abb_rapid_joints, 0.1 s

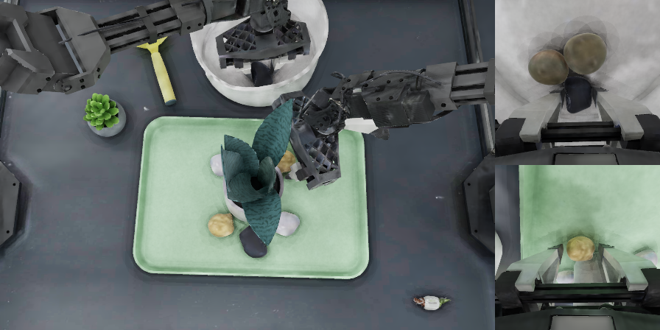R joints -20 14 29 21 31 126, 82 -71 19, -12 32 -94, -93 -36 0, 48. L joints 29 51 -40 -4 81 -71, 245 -34 16, -11 -2 -99, 17 -98 0, 36. Camera -152 1 791, 28 -1 -96, -1 -100 1
T_ROB_R: MoveAbsJ [-19.6,14.1,29.4,20.9,31.4,125.8], vmax, fine, tool0;
T_ROB_R: g_MoveTo 48.5;
T_ROB_L: MoveAbsJ [29.0,51.4,-39.7,-4.3,80.6,-70.6], vmax, fine, tool0;
T_ROB_L: g_MoveTo 36.1;

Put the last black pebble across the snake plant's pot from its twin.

T_ROB_R: g_MoveTo 50.3;
T_ROB_L: MoveAbsJ [29.0,51.6,-39.3,-4.5,80.6,-70.5], vmax, fine, tool0;
T_ROB_L: g_MoveTo 20.3;
